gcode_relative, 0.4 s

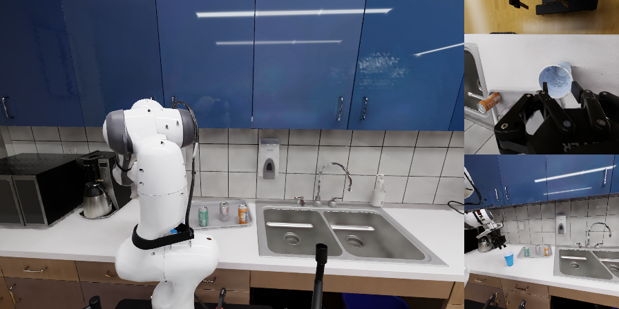R 451 170 192, 3 -38 -92, -2 92 -38, 45. Camera -454 -185 736, 96 5 -27, 5 -100 0

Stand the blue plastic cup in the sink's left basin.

G91 G1 X2.0 Y2.6 Z-4.6 A-0.5 B0.2 C0.4 S45.3
